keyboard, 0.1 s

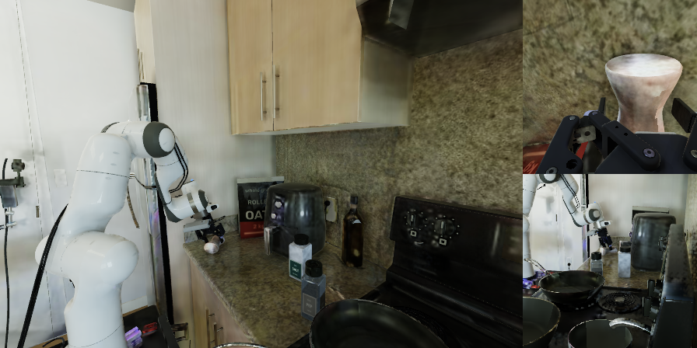R -246 500 1067, 29 94 15, -93 25 26, 83. Camera 530, 0 14 99, 100 2 0

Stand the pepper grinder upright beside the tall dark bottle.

> a4 r12 s2 z6
